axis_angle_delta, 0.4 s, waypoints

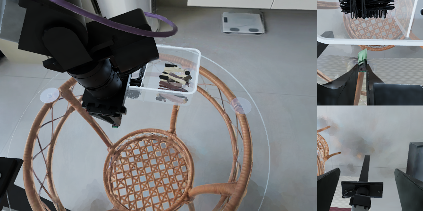R 271 -439 309, 48 1 -88, 1 -100 -1, 87. L 137 108 28, 29 -3 -96, -11 -99 0, 12. Camera -97 -22 425, 56 9 -82, 9 -99 -4

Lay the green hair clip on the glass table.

right position: 0.0 0.0 0.0; rotation: -0.22 -0.97 0.05 0.1
left position: -0.2 0.1 -1.1; rotation: 0.98 0.18 -0.09 1.4; gripper: 0.0
